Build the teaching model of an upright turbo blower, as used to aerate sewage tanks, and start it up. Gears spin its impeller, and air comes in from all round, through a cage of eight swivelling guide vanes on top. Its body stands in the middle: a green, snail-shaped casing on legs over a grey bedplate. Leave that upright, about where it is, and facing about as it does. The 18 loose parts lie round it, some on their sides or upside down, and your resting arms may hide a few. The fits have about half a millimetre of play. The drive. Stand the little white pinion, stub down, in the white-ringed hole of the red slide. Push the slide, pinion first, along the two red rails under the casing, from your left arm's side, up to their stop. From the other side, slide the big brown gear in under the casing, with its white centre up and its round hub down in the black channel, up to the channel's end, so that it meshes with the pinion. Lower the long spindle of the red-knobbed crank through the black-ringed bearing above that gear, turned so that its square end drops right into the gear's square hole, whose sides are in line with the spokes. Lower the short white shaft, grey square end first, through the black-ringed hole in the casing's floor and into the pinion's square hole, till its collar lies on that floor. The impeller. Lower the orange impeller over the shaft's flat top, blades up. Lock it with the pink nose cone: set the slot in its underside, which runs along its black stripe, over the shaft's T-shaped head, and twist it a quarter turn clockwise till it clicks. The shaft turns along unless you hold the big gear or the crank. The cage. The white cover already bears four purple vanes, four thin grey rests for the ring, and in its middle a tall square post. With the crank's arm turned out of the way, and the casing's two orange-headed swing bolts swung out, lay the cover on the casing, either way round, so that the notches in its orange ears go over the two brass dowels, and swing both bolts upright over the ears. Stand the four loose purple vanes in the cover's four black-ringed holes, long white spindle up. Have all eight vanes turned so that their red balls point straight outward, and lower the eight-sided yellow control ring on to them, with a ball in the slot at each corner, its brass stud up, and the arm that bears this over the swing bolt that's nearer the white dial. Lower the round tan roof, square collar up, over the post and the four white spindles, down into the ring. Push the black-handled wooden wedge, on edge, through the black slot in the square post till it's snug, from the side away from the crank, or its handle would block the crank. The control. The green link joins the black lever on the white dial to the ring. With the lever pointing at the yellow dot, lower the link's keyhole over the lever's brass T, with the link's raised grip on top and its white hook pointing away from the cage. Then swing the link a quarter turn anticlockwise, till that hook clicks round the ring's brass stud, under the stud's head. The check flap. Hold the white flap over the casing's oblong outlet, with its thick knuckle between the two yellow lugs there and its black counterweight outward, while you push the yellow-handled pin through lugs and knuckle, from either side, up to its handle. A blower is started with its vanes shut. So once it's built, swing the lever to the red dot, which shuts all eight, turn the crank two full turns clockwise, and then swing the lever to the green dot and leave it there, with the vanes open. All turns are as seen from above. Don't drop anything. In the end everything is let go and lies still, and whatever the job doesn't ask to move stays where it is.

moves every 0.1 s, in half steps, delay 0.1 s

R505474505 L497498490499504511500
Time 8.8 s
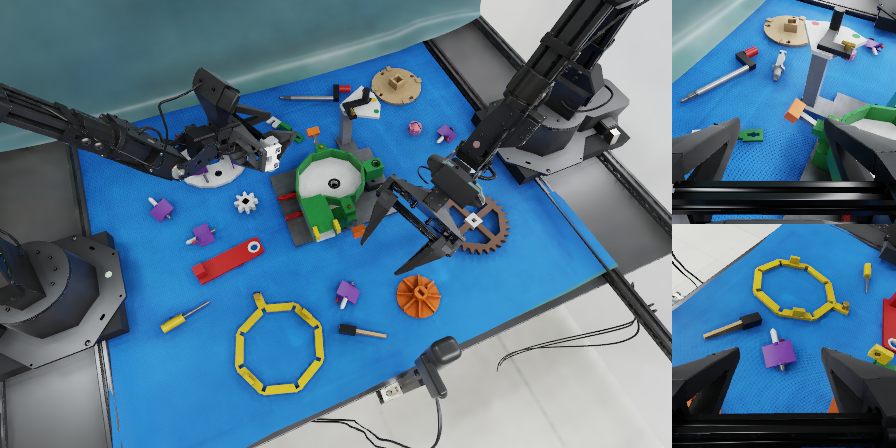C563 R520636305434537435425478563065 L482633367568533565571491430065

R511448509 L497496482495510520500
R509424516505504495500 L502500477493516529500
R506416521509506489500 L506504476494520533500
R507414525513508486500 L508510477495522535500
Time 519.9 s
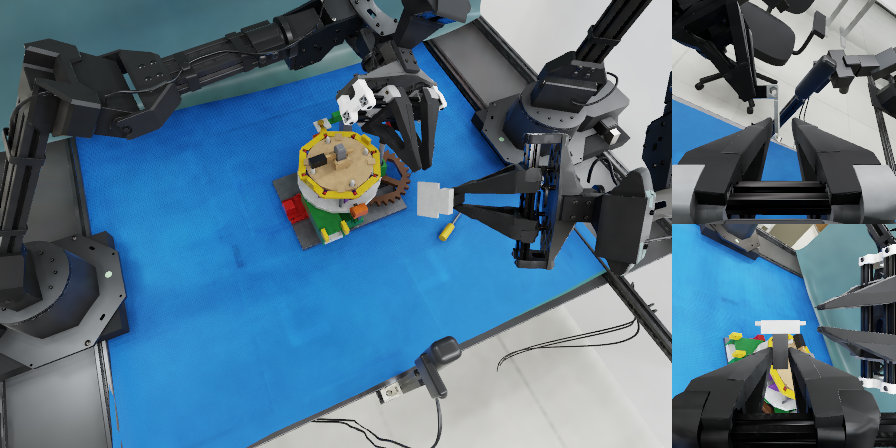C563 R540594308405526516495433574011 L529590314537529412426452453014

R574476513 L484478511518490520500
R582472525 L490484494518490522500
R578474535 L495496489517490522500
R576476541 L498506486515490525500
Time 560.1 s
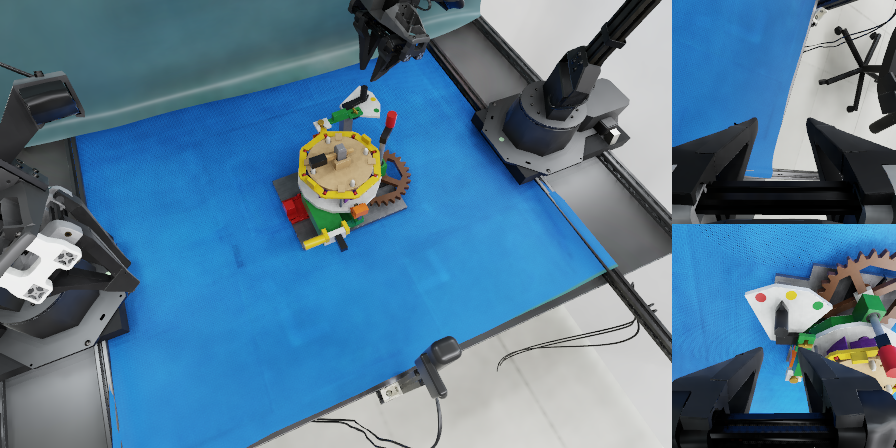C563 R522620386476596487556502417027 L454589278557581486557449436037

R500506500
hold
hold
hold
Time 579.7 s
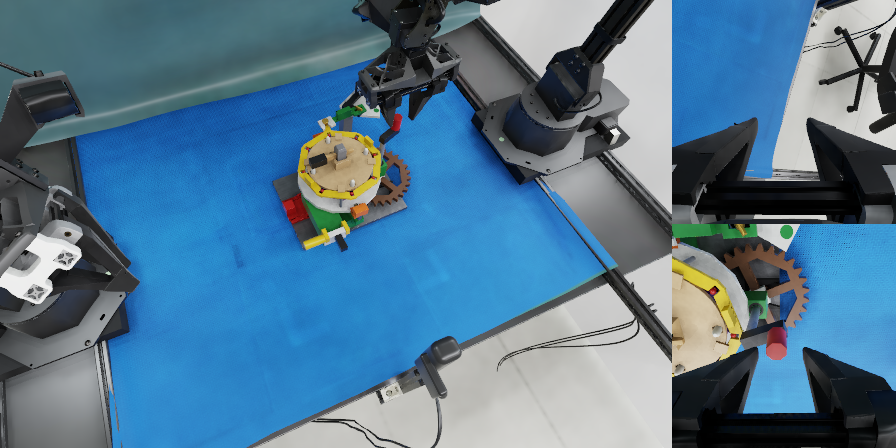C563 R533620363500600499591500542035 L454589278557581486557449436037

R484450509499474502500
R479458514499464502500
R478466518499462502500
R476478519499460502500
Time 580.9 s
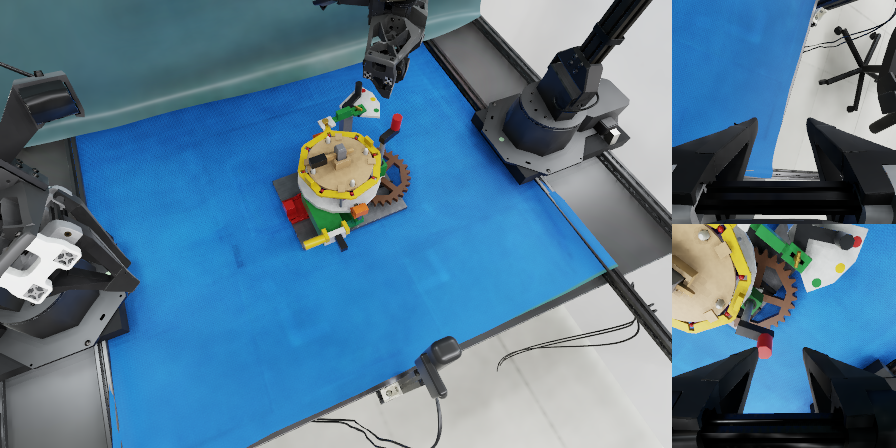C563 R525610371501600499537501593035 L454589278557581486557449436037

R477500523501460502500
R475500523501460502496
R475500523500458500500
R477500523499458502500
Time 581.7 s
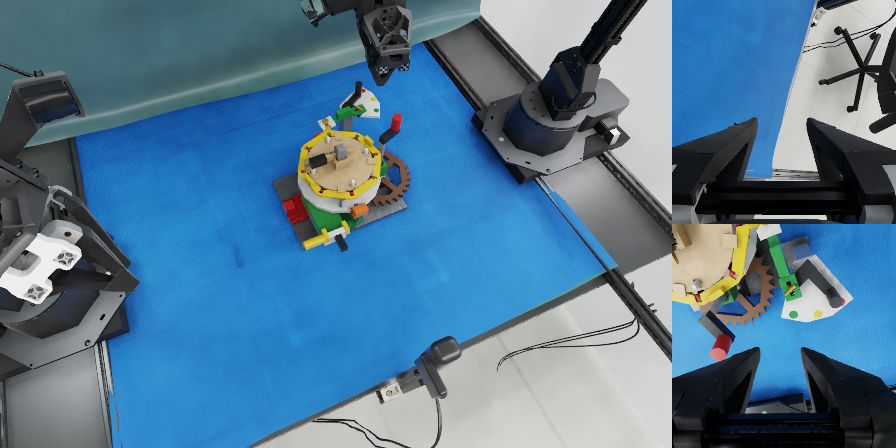C563 R520611378501600500482501598032 L454589278557581486557449436037

R478506525499458502495
R478508527499460502500
R480508524498460501500
R480510524498458501500
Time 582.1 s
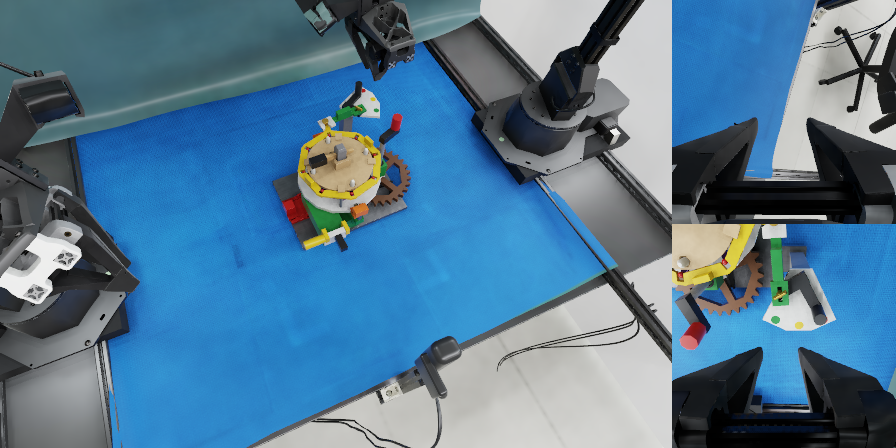C563 R517613381502600500455501589027 L454589278557581486557449436037

R478510527499458502500
R480514526499460502500
R480516526499462502500
R484512517499476502500
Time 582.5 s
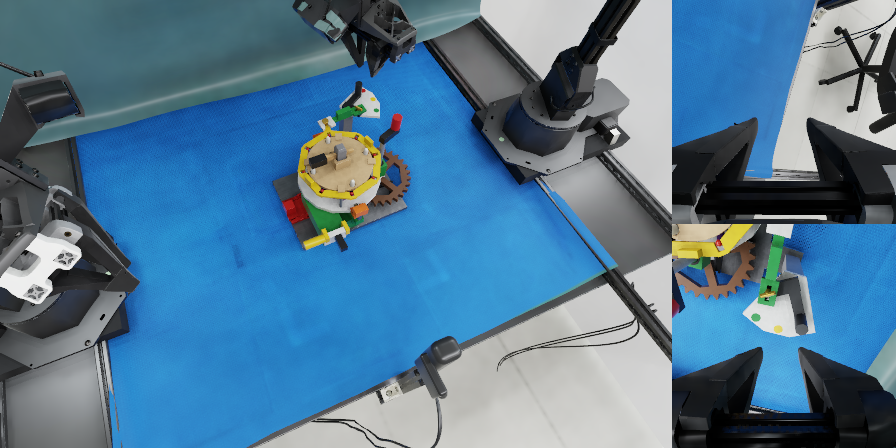C563 R515615385501600500432501573027 L454589278557581486557449436037

R489514513500484500500
R492516510500488500500
R494520510499488498500
R495522512498490499500
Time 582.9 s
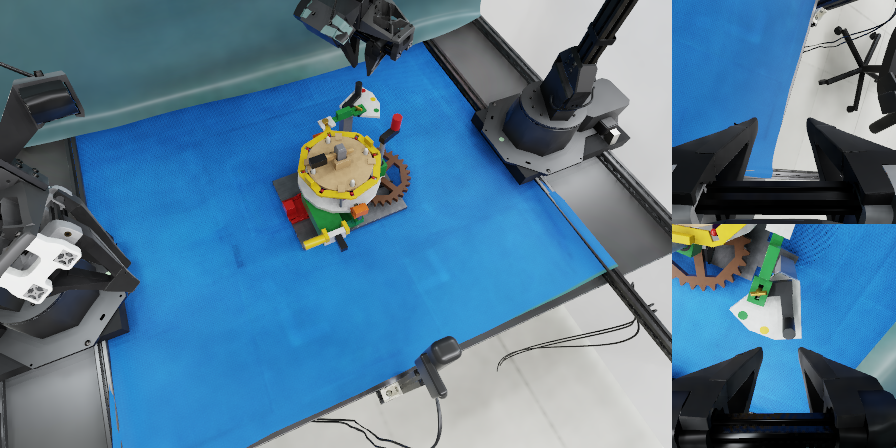C563 R513617386500600501423500564027 L454589278557581486557449436037

R497524511498490499500
R496522509498490499500
R498518507499492498500
R499512504
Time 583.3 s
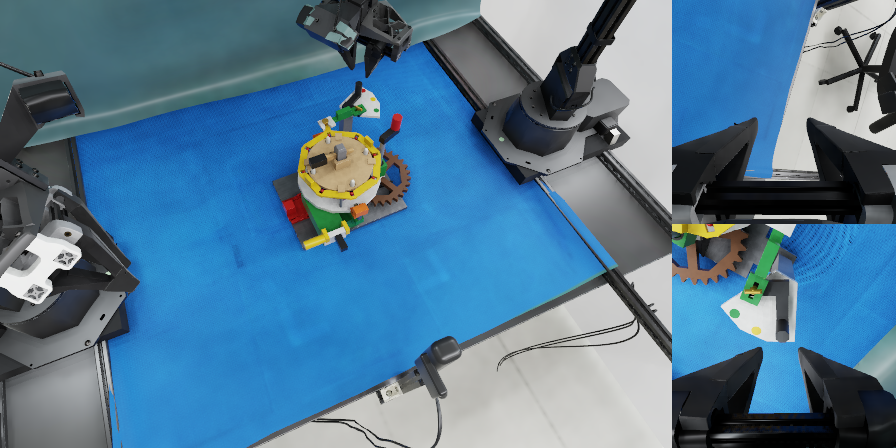C563 R513619388500600501418500558027 L454589278557581486557449436037

R499508502
R498508501
R498508501
R500506500
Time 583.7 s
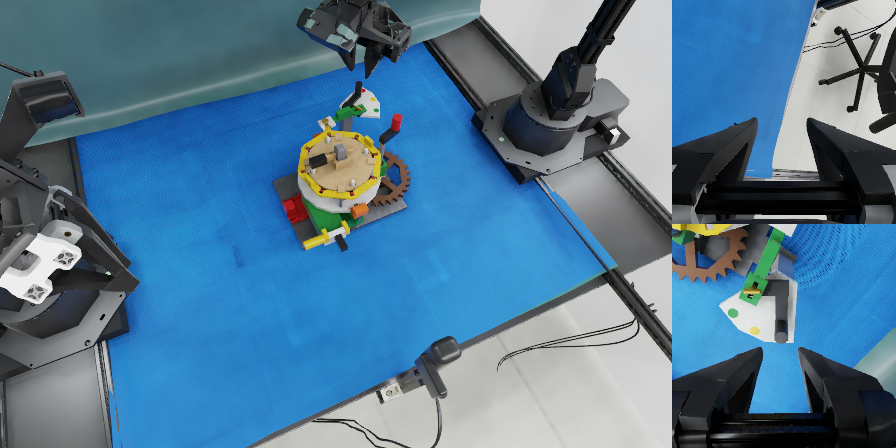C563 R513620388500600501417500556027 L454589278557581486557449436037

R500504500
hold
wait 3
R501520502
R501540504498502501500
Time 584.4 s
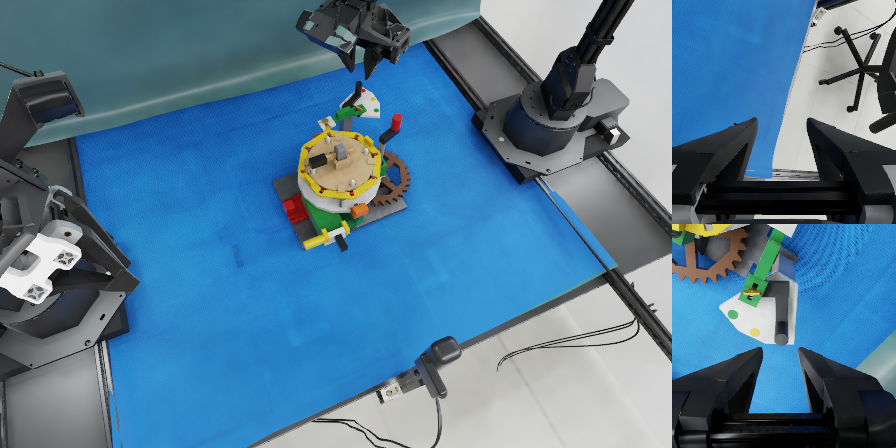C563 R513621388501600501418500557027 L454589278557581486557449436037

R501550504
R503550503
R509532495500502500500
R514514490500504500500
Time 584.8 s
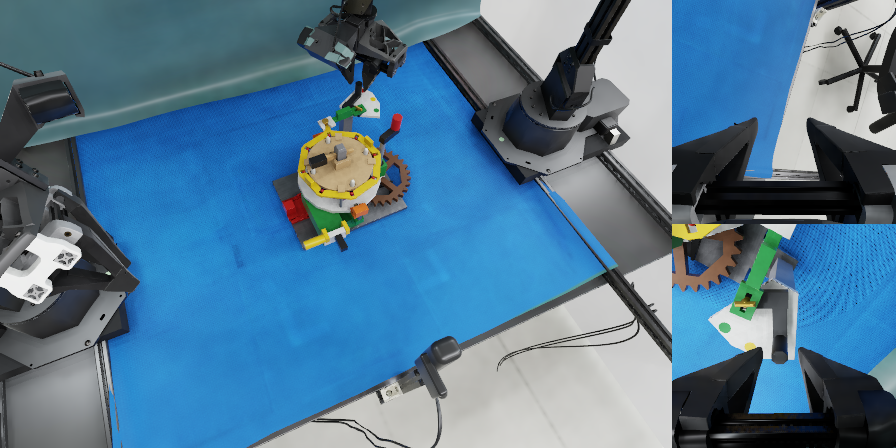C563 R513629388501600500418501558027 L454589278557581486557449436037

R515504486500518500500
R512496482500532500500
R507490481501538502500
R507490479501538502500
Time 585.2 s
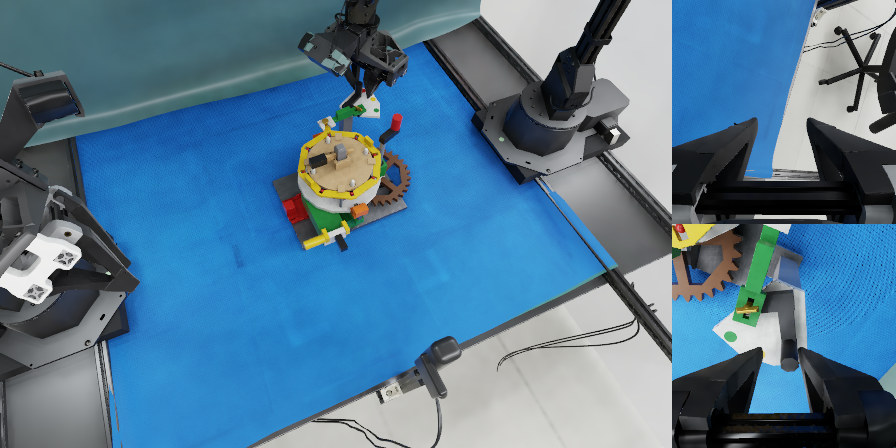C563 R515631388502600500428502569027 L454589278557581486557449436037

R506488478501538502500
R506488478501538504500
R508490475501538502500
R508490475501538502500
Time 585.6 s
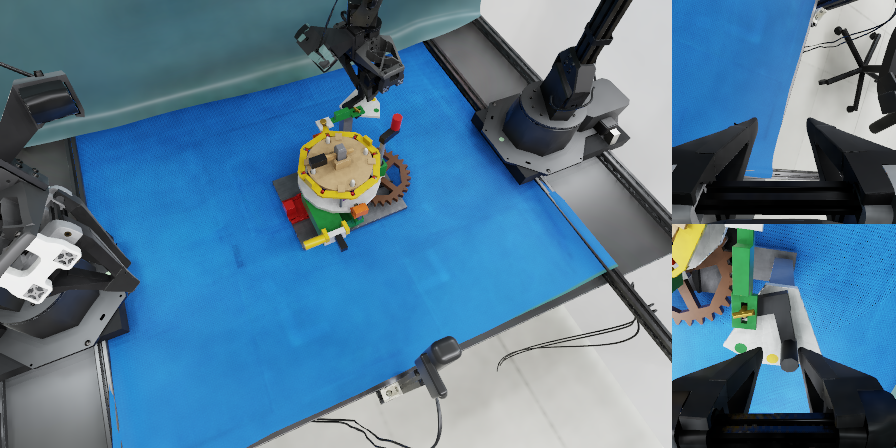C563 R516631387502600499449502586027 L454589278557581486557449436037

R503490474501538504500
R503490472501538504500
R503488472501538504500
R500488471499536502500
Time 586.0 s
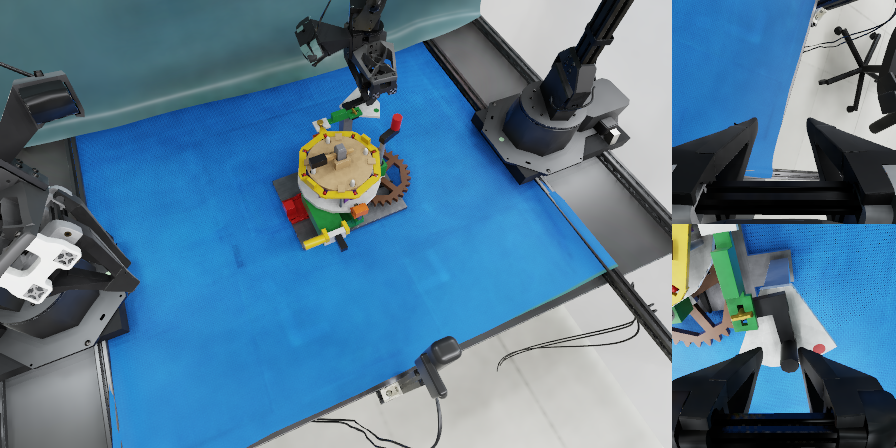C563 R517631386502600500474501597027 L454589278557581486557449436037

R500488471499536502500
R498488471499538504500
R496488472499538504500
R494488471499536504500
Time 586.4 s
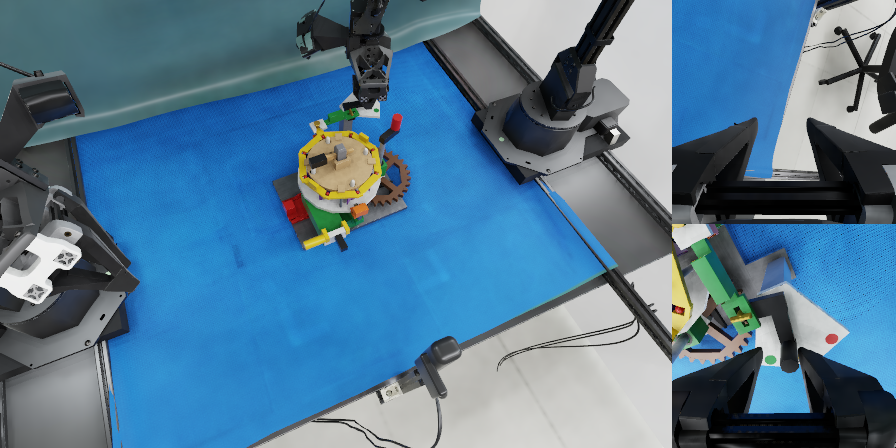C563 R518631384502600499501501600027 L454589278557581486557449436037

R496488476499522504500
R495490481501506504500
R493488483
R496490485
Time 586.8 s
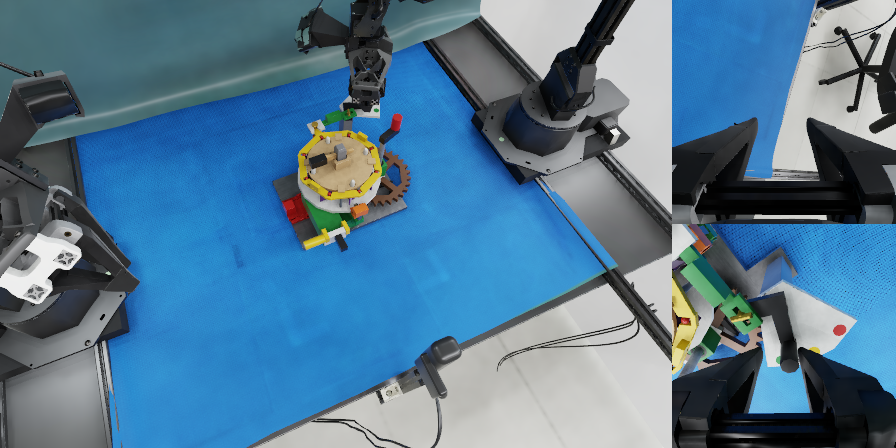C563 R519631383502600499515501599027 L454589278557581486557449436037

R496490485
R496490485
R495490489
R496490493
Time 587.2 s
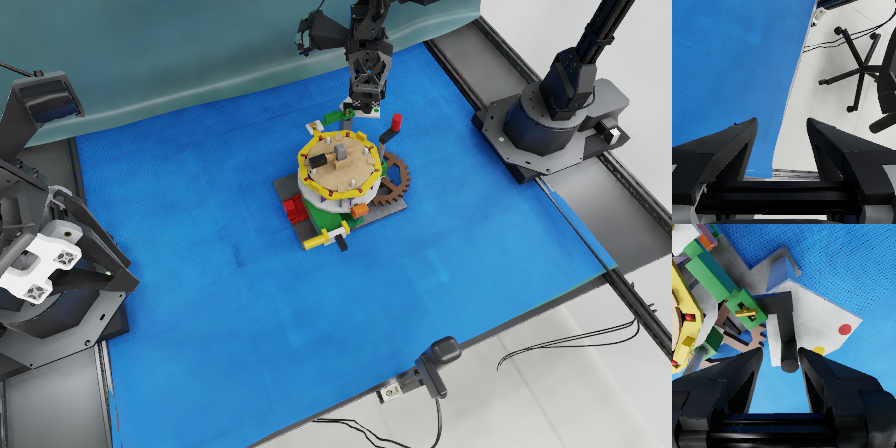C563 R519631381502600499514500599027 L454589278557581486557449436037

R495490497
R496492499
R496494499
R496496499
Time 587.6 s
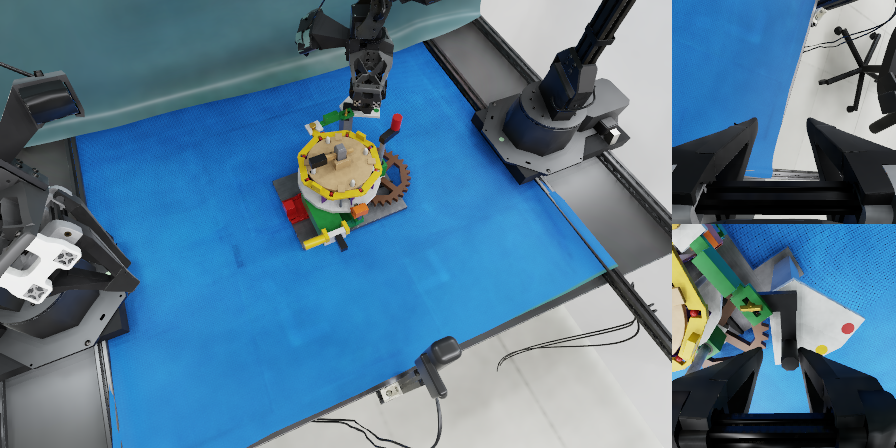C563 R518631381501600499513500599027 L454589278557581486557449436037

R496496499
hold
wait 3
R500490506498496501500
R500480515498490501500
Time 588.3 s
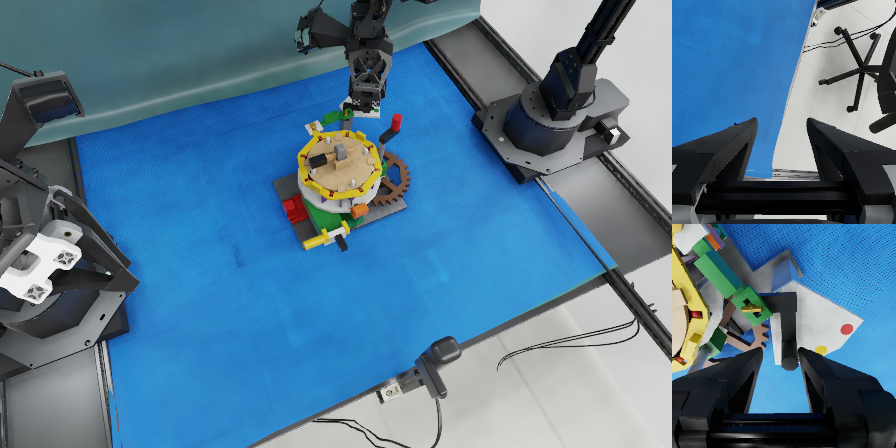C563 R518630381500600499513501599027 L454589278557581486557449436037

R502466516498492501500
R504460515
R509446516501502502500
R515436517502502506500
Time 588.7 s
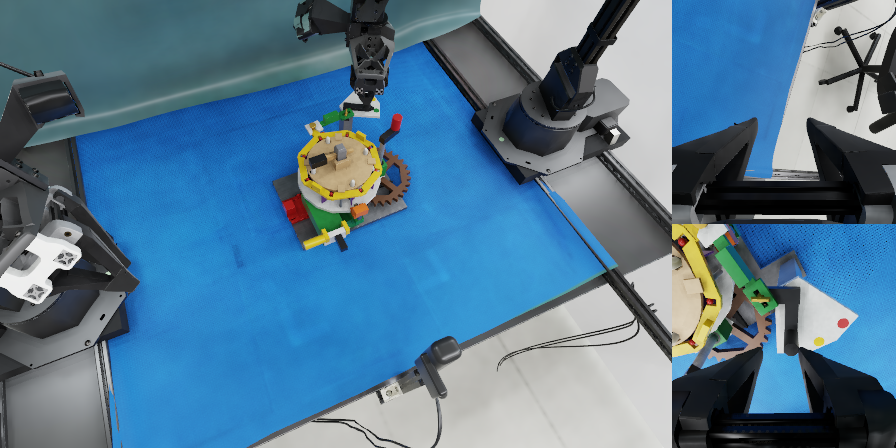C563 R517623380498600497508503600027 L454589278557581486557449436037

R526418518502502516500
R536406519502502524500
R551404521502502531500
R566414521502504531500
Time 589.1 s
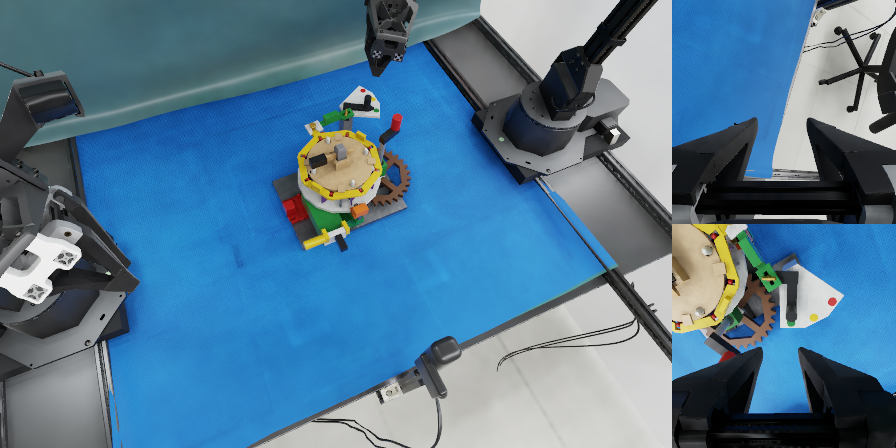C563 R521606380484599497507505600027 L454589278557581486557449436037

R574432521502504531508
R574442521503504532508
R576458521503504532509
R576472521503504532505
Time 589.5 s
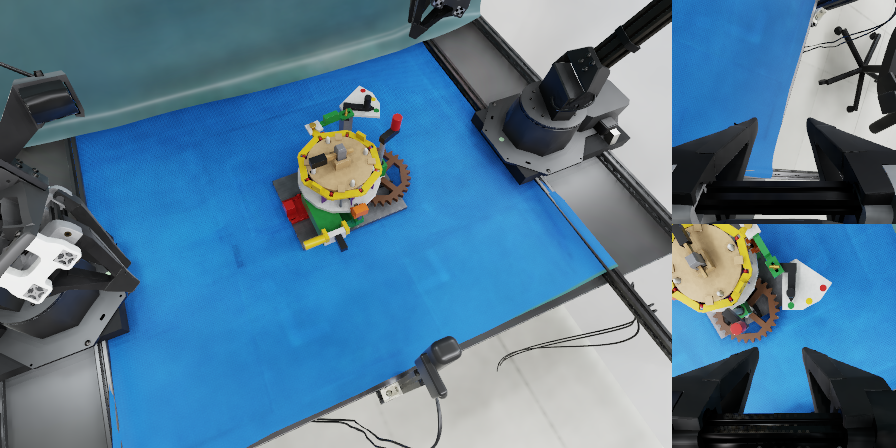C563 R533589381461592496506507600035 L454589278557581486557449436037

R558500521502506522500
R536522519503504512500
R519538518503504503500
R512538515504504499500
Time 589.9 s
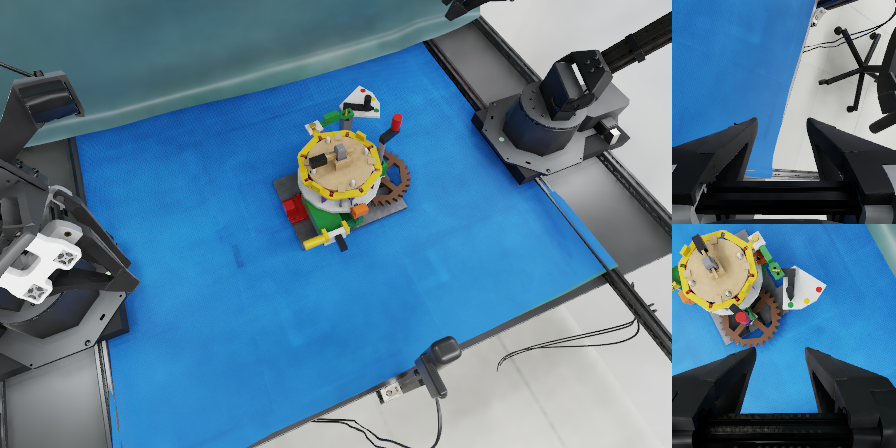C563 R543583382444583495505509599038 L454589278557581486557449436037

R511538516503504497500
R512538515503504497500
R511538516504504499500
R506536515503504497500
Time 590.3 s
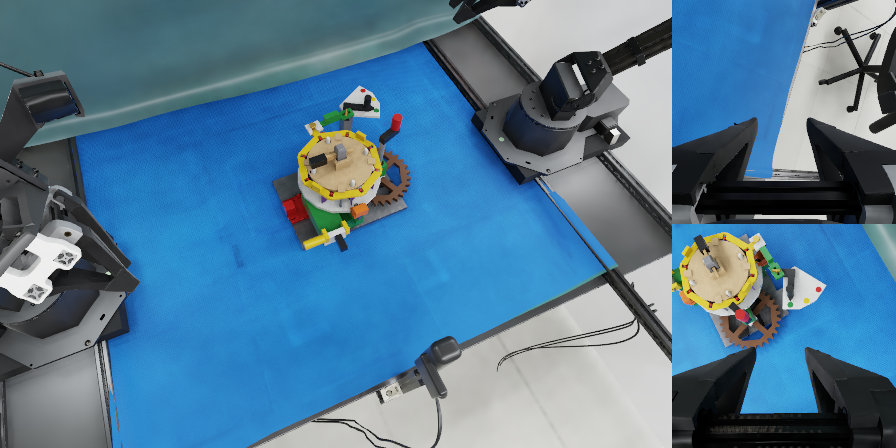C563 R546584382439579495504509599038 L454589278557581486557449436037

R500534515504504493500
R495534514503504489500
R495534514503504489500
R495532514503504489500
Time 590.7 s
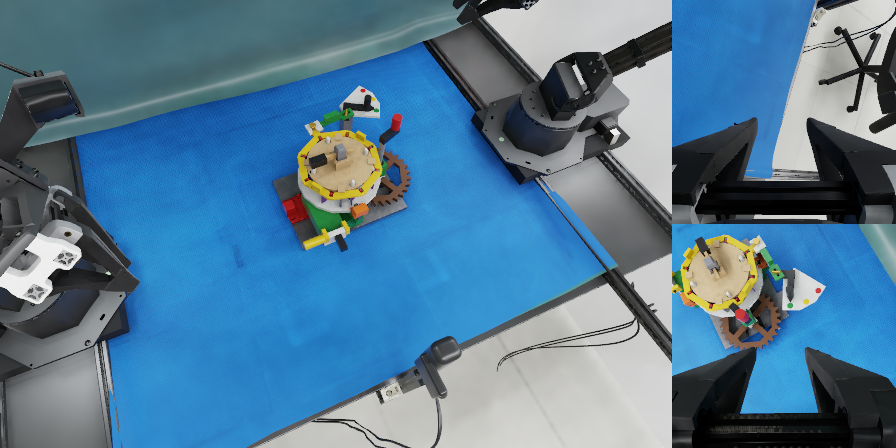C563 R547584382437578495504510599038 L454589278557581486557449436037

R494532514503504489500
R495524512504504491500
R498518507502502493500
R499508504
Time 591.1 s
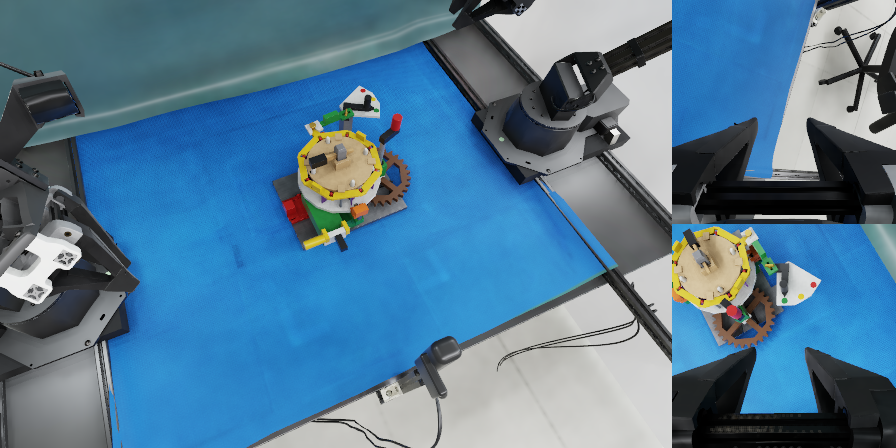C563 R547588383440580497506508600038 L454589278557581486557449436037

R501504502
hold
hold
hold
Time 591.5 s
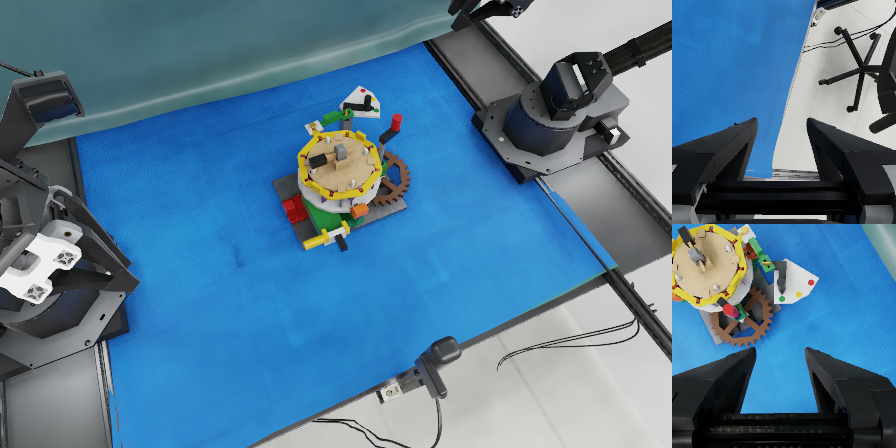C563 R547588384441581498506508600038 L454589278557581486557449436037

hold
hold
hold
hold
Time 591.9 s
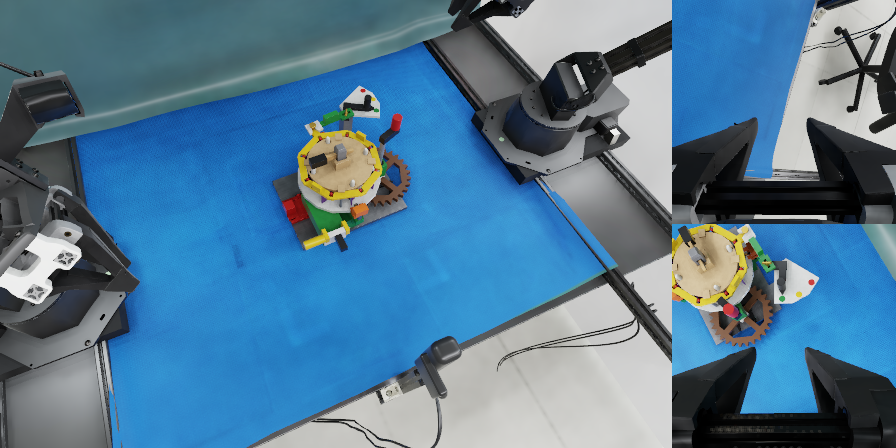C563 R547588384441581497506508600038 L454589278557581486557449436037

hold
hold
hold
hold
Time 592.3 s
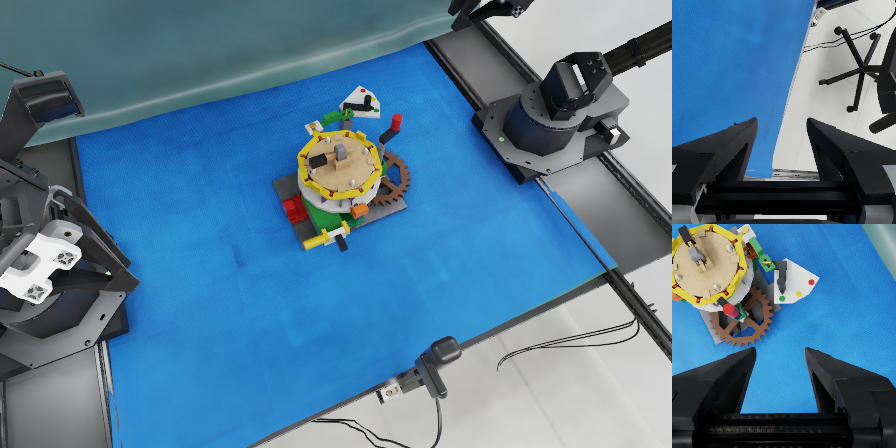C563 R547588384441581497506508600038 L454589278557581486557449436037

hold
hold
hold
hold
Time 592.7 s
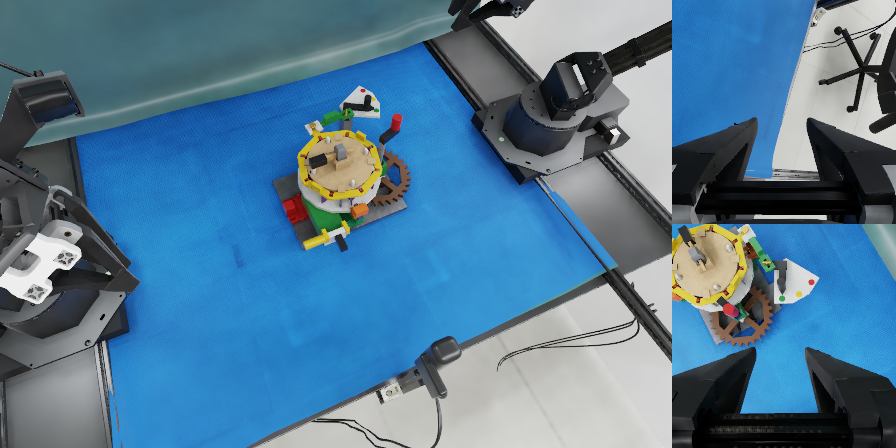C563 R547588384441581497506508600038 L454589278557581486557449436037

done
